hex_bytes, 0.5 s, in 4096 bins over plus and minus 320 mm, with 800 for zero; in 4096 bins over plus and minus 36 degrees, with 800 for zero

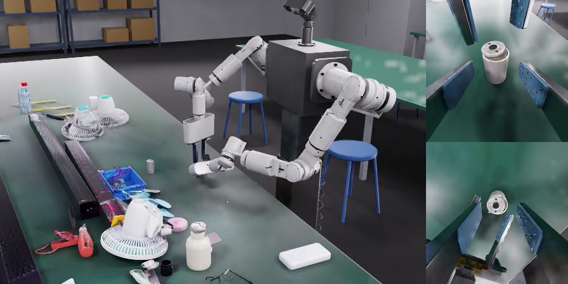R -57 796 1978, 0 100 1, 64 -1 77, 43. L -50 843 1957, -31 46 83, 94 0 34, 57. Camera 880, 0 34 94, 100 0 0

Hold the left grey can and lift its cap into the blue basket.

8008008008008008008F07F08058377FF80D80371D
